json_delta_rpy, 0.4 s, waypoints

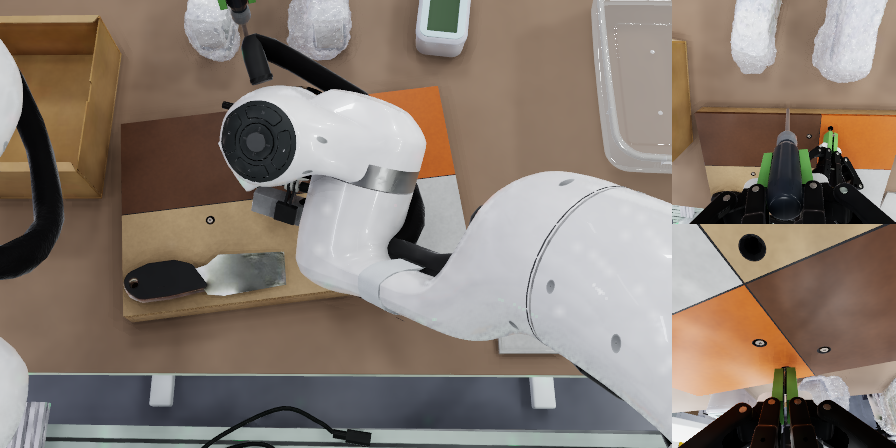R 587 40 61, 52 -13 -84, 26 97 0, 5. L 648 137 239, -1 0 -100, 25 -97 0, 27. Camera 153 0 856, 34 3 -94, 1 -100 -3

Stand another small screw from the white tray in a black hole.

{"right": {"position": {"x": 1.3, "y": 0.3, "z": -4.1}, "rotation": {"roll": 0.1, "pitch": -0.2, "yaw": 0.0}, "grip": 0.22}, "left": {"position": {"x": 0.2, "y": -1.1, "z": -0.5}, "rotation": {"roll": 0.2, "pitch": -0.3, "yaw": 40.3}, "grip": 0.00}}
